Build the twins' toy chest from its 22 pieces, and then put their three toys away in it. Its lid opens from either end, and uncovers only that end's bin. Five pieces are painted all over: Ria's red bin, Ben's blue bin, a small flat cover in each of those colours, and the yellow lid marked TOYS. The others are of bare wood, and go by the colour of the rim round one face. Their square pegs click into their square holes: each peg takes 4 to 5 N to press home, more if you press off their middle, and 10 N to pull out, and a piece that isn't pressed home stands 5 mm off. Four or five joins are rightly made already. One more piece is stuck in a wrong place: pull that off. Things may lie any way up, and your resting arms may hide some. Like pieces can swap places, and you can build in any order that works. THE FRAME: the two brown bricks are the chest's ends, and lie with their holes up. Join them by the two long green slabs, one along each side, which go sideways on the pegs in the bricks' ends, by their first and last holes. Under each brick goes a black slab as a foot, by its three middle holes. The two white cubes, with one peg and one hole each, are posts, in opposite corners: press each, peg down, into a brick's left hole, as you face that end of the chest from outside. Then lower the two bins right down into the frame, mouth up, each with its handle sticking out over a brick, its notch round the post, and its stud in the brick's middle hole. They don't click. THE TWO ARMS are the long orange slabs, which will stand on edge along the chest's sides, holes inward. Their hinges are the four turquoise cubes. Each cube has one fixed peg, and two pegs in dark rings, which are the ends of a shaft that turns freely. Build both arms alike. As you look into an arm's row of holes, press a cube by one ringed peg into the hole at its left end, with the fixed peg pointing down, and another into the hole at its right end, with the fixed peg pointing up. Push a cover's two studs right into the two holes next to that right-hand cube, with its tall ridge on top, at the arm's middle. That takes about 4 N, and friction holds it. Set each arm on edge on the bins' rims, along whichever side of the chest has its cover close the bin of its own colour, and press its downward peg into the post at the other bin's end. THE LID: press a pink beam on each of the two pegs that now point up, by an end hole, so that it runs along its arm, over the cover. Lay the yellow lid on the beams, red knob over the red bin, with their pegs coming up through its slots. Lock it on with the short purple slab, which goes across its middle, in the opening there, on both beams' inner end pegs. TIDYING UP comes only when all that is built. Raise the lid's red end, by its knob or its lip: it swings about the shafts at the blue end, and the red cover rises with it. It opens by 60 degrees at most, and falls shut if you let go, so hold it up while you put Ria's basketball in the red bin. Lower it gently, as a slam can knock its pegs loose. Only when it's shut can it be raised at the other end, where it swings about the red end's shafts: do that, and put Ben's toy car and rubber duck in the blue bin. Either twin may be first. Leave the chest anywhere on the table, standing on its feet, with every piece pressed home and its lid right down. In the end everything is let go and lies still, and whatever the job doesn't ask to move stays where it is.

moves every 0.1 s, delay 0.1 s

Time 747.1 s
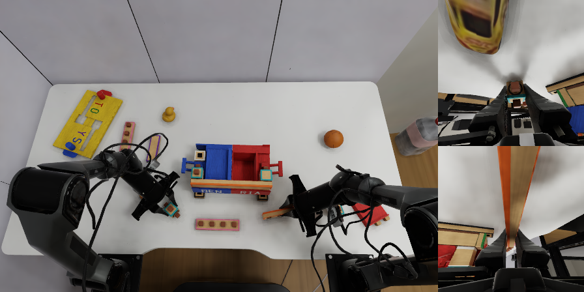C567 R536705286451587494517503402016 L455712291537587466567500574031

R523471513513493497490
R523475514513493497490
R527477514514490494490
R531478513516488491490
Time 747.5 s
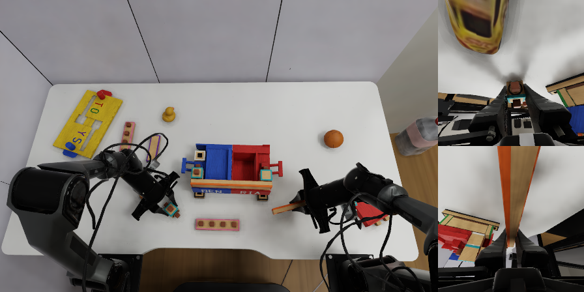C567 R543698289454589501523513403016 L455712291537587466567500574031

R533478515518486488490
R534480515518485486490
R531482516517485486490
R529483516516485485490
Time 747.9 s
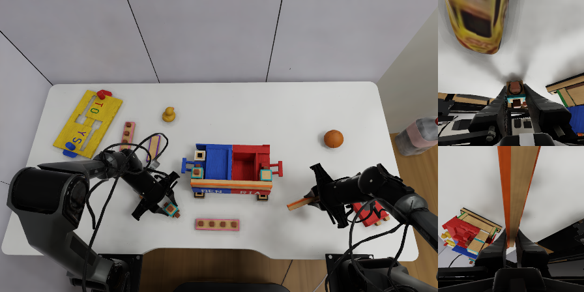C567 R553693293463592511538526411016 L455712291537587466567500574031

R526483517516484485490
R525482519516484484490
R523481522517484484490
R521480523517484484490
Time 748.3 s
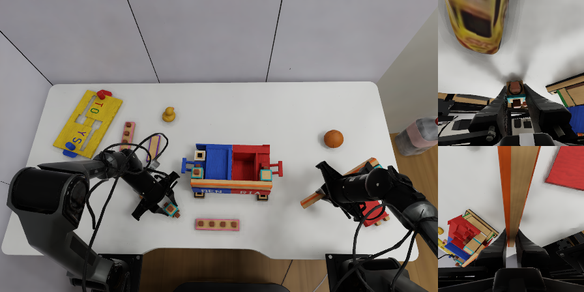C567 R561691295475595519557530423016 L455712291537587466567500574031

R519479526517483484490
R517478529518483485490
R514477530518482485490
R511476531518482485490
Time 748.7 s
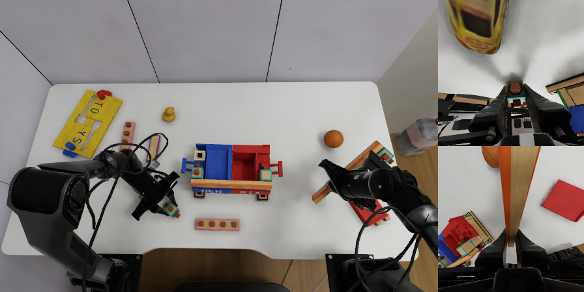C567 R567688300485595528574530439016 L455712291537587466567500574031

R508474531518482485490
R506473532519482485490
R504472533519481486490
R501471533519481486490
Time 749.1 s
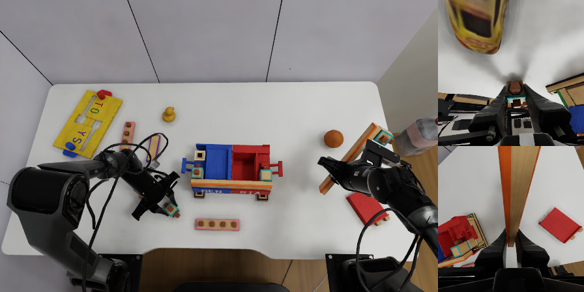C567 R570684307492592539588525459016 L455712291537587466567500574031

R498469533519481486490
R495468533519481487490
R493468532519481487490 L500485502501500499490
R490468531519481488490 L500470504503501499490
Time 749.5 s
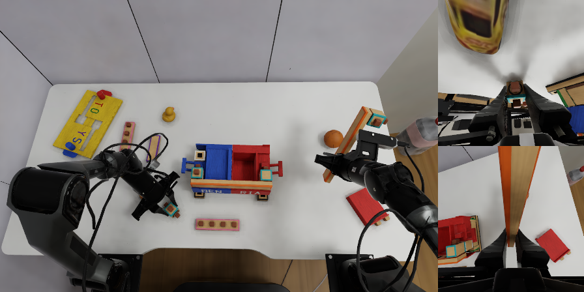C567 R570679314495587550597517481016 L455711291537587467567500574031

R492473525515486492490 L500471504503501499490
R490472524515485492490 L501470512509502497490
R487471525516484491490 L501470520516502496490
R489474522514487493490 L501476518514502496490
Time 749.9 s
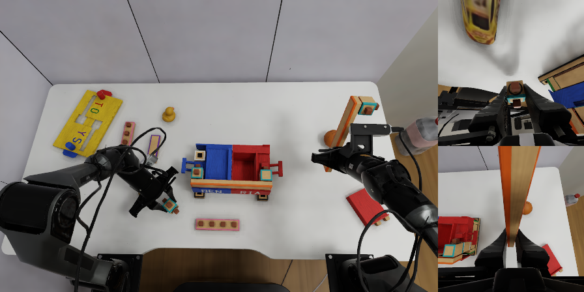C567 R568675320494581558600508499016 L456704293538588472567495574031

R488474521514487493490 L501476518514503496490
R487475520513487493490 L502477519515502496490
R485475520513487493490 L502476520516502495490
R489478517511491496490 L502482516512501496490
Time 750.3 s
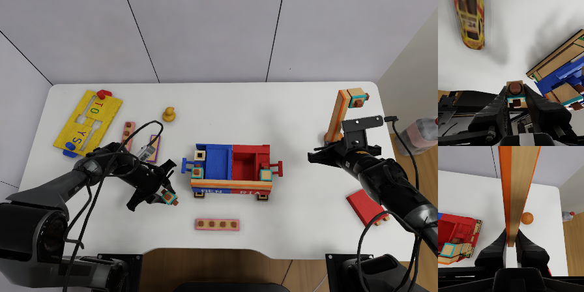C567 R566671324491576565599500513016 L456697298540590484569482570031

R489480515510492497490 L501484515510501497490
R490481514510492497490 L501484514510501498490
R489481514509492497490 L500484514510501498490
R490481513509493498490 L500485513510500498490
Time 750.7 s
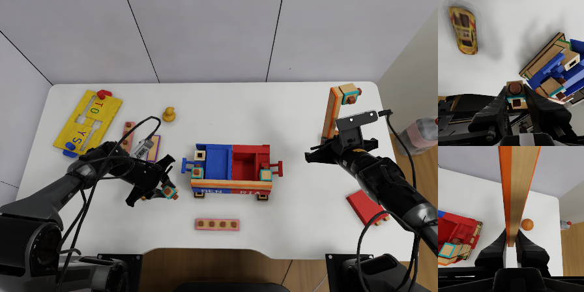C567 R564670327489573568598495521016 L457693302542590491570474567031

R490481512509494498490 L500486512509500498490
R490481512509494498490 L500486511508500498490
R490481512508494498490 L500487510508500498490
R491482512508495499490 L500487511508500498490
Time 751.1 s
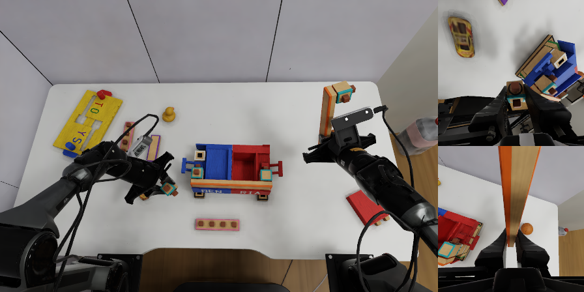C567 R562668328488570570596490527016 L457690304544590496570469564031

R492483510507496500490 L500489509507500498490
R494484509507497501490 L500492508505500499490
R495485509506498501490 L500493506504500499490
R495485508506498502490 L500494505503500499490
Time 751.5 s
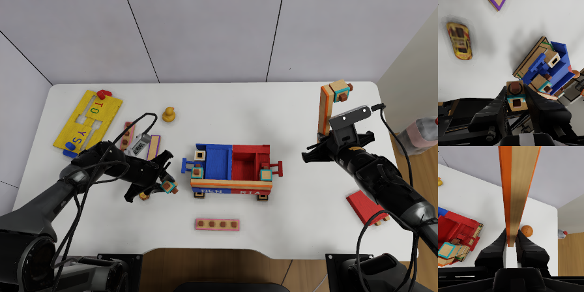C567 R561667329487569571595489529016 L457689305545590499570466563031

R495486508505498502490 L500494505503500499490
R495486508505499502490 L499494505503500499490
R496486508505499502490 L499494506503500500490
R497486508505499502490 L499494506503500500490
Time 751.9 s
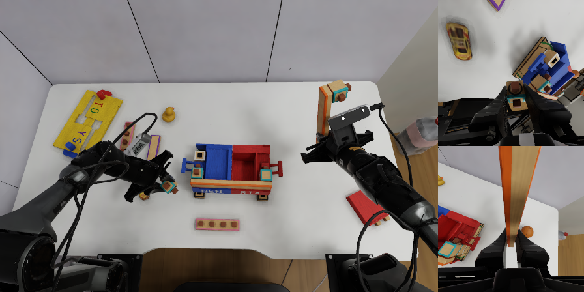C567 R561667329486569571595488530016 L457689305545589500570465563031

R497486508505499501490 L500494506503499500490
R496486508505500502490 L499495505
R496485508506500502490 L499495504
R497485508506500502490 L499495504
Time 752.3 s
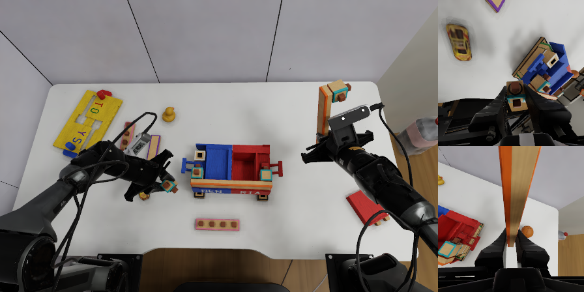C567 R561667329486569571595488530016 L457689305545589500570465562031

R496486508505499501490 L499495504
R496486508505499502490 L499495504
R496486507505499502490 L499495504
R496486507505499502490 L499495504
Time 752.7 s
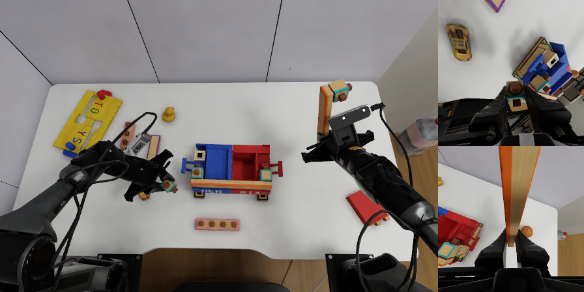C567 R561667329486569571595488530016 L457689305545589500570465562031

R496486508505499502490 L499496504
R496486508505499502490 L500497503
R496485508505499502490 L500498502
R496485508505499502490
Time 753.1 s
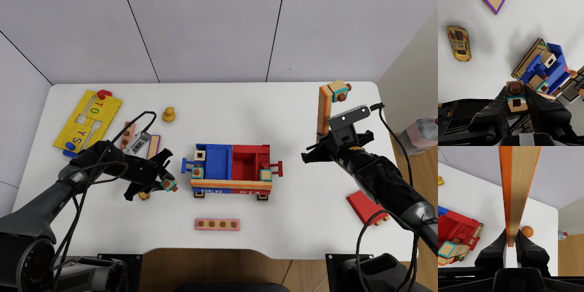C567 R561667329486569571595488530016 L457688306545589502569464562031

R496485508506500502490
R497486508505500502490
R497486508505500502490
R497486507505499501490
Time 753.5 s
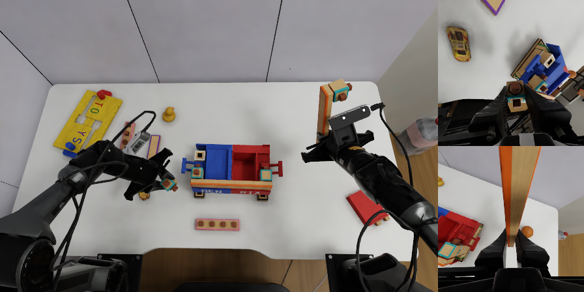C567 R561667329486569571595489530016 L457687306545589502569464562031

R496486507505499501490
R496486507505499502490
R488481511509493498490 L500488508508502498490
R480476515513487495490 L501475515516503496490
R472471517516482493490 L503465520522505495490
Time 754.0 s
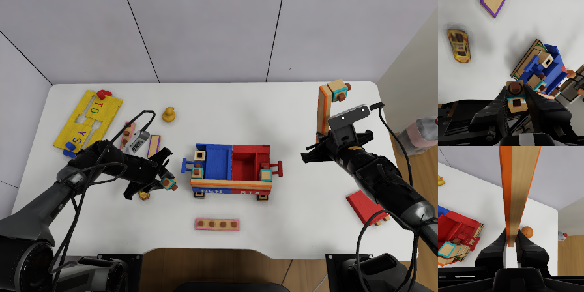C567 R560667330485568571594487532016 L457686307545589505570461560031

R468469518518479492490 L505461521523506495490
R466469516518478492490 L506460520523506495490
R465469514518478492490 L506459518523507495490
R464470511518478492490 L507459517524508495490
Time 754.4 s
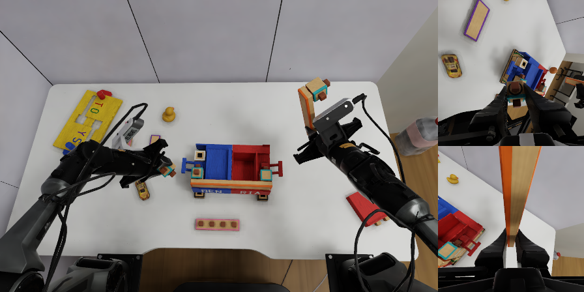C567 R552662333475561576583473549016 L458673314550583524571445543031

R463471509518478492490 L508459516524509496490
R462472507518478493490 L509460515523510496490
R462472505518478493490 L510461514523510497490
R461473502518478494490 L512463512522512497490
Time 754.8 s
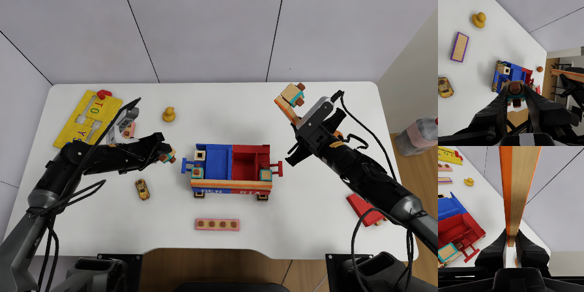C567 R542658335464553577567457561016 L460660319556573539572434520031

R461473500518477494490 L513464511522513498490
R461474497518477494490 L515467510521514498490
R461476495517477495490 L517470508520515499490
R461477492517478495490 L519474506519517499490
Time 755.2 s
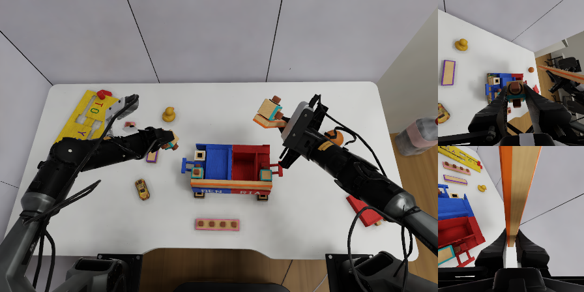C567 R532655335450546574546442567016 L464649324562562548573432494031

R461478490517478496490 L521477505519518500490
R462480487517477496490 L524482503518519500490
R464481486517477497490 L525486502516519500490
R465483483517477497490 L528489500515521501490
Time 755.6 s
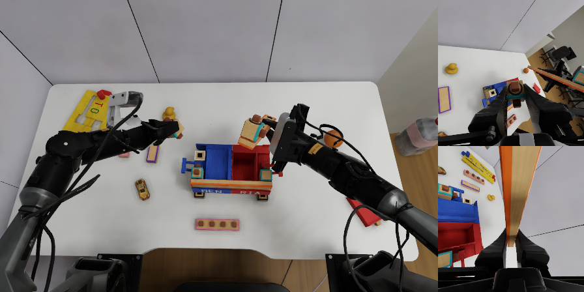C567 R521652332437539567526429566016 L469641327569552549571438467031

R466484481517477496490 L529491499515521501490
R468487478516477497490 L529494497515522501490
R470489476515477497490 L529495495515522501490
R472490474515477498490 L530497493515522501490
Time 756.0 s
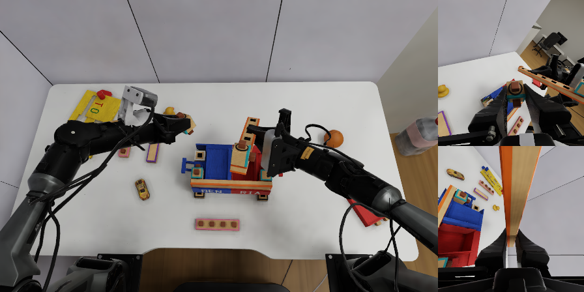C567 R512650327424534556506418558016 L477638328578547542563448442031

R474492472515477499490 L530498491514522501490
R477494471515477499490 L530500489514522501490
R480495471514478500490 L528500488513520500490
R485494477511483501490 L522501490509516499490
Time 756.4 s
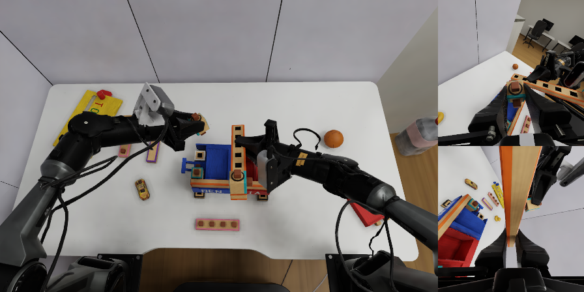C567 R504650319414530541490411544016 L486637326584544532549462422031

R489494480509486502490 L518501490507513499490
R491495483508488502490 L516501490506512499490
R493495484507489502490 L516501490505511499490
R494495486506490502490 L514501491504510499490
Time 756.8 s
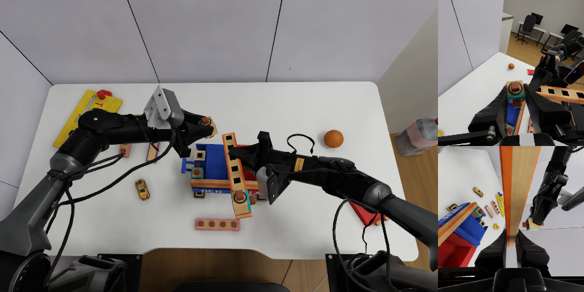C567 R500650313409527531484407533016 L490638324587542525539471413031

R496494488505492502490 L513502492503509499490
R496494489504492502490 L511504492502508499490
R497495489504493502490 L511505492502507498490
R497495489504493503490 L510506492501507498490
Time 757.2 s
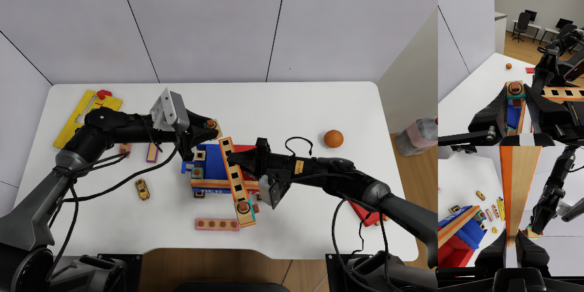C567 R499650310407526525481405526016 L493639323588542521533476409031

R497494492502495503490 L508505493500505498490
R497493495501496503490 L506505493498504498490
R498493497500498502490 L505504494498503498490
R498493498 L505504494497503499490
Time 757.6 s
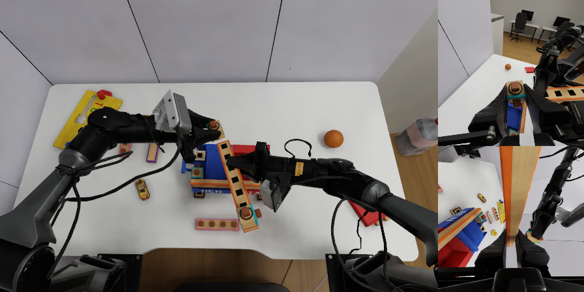C567 R499651308406525521480405523016 L494639322589541520530479407031

R498493498500499503490 L505505494497503499490
R499492498500499503490 L505505494497503499490
R499492498 L504504494497503499490
R498492498500499503490 L504504494497502499490
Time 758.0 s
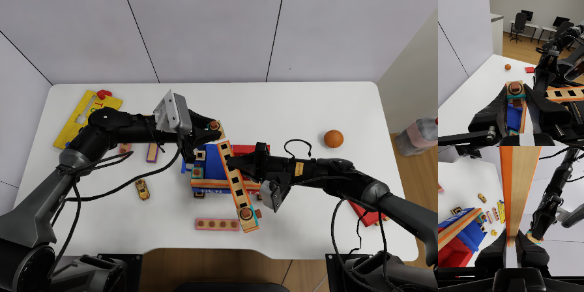C567 R499651308406525521480405523016 L495639322589541519530479407031

R498492498500499503490 L504504494497502499490
R498492498500499503490 L504504494497502499490
R499492499 L503504495497502499490
R499492499 L503504495497502499490
R499493499 L503504495497502499490
R499493499 L503504495497502499490
R499494499 L503504495497502499490
R499494499 L503504495497502499490
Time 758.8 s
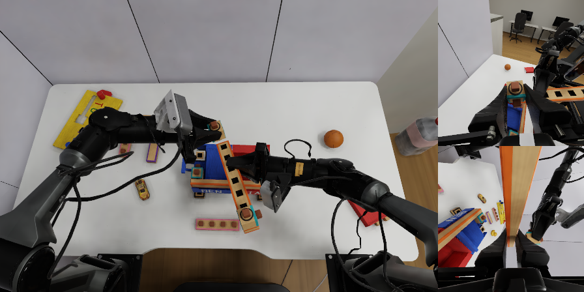C567 R499651308405525521480405523016 L495639322589541519530479407031

R499494499 L503503496
R499494499 L502501498
R499494499
R499494499
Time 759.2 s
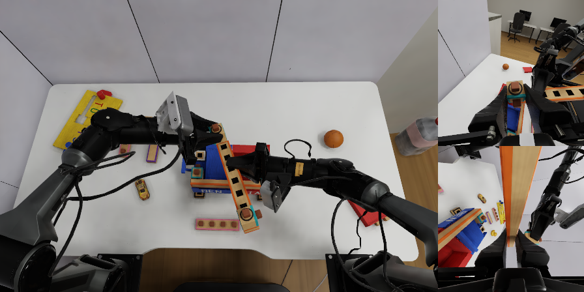C567 R499650308405524521480405523016 L496640321590541517528477407031

R499494499
R499495500
R500497500
R500497501
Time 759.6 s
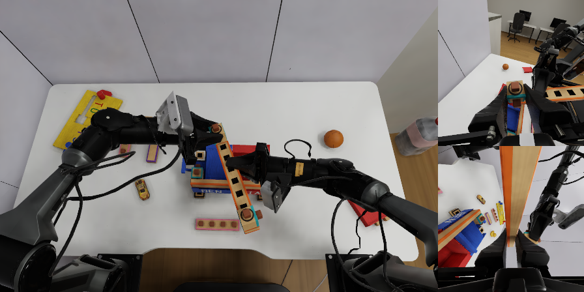C567 R498650307405523520481404523016 L496640321590541517528477407031

R500497500
R500497501 L501501497501501499490
R500497501 L502501495
R500497501 L503501494
R500497501 L502500496
R500497501 L500499498
